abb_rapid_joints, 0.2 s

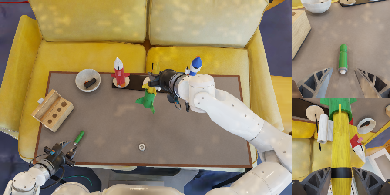R joints -17 -36 23 -118 -52 -37 48, 508 -22 534, 58 48 -65, -43 86 25, 30. L joints 157 -50 -119 -113 -32 0 -27, 272 333 250, 73 -34 -60, -43 -90 0, 35. Camera -14 3 1459, 41 0 -91, 5 -100 2
T_ROB_R: MoveAbsJ [-16.9,-36.5,22.8,-117.7,-52.0,-37.5,47.6], vmax, fine, tool0;
T_ROB_R: g_MoveTo 29.8;
T_ROB_L: MoveAbsJ [157.2,-50.4,-119.3,-112.9,-32.4,0.5,-26.6], vmax, fine, tool0;
T_ROB_L: g_MoveTo 35.0;

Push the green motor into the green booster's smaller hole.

T_ROB_R: g_MoveTo 0.0;
T_ROB_L: MoveAbsJ [156.6,-50.7,-118.3,-110.8,-31.9,-2.5,-27.5], vmax, fine, tool0;
T_ROB_L: g_MoveTo 35.7;
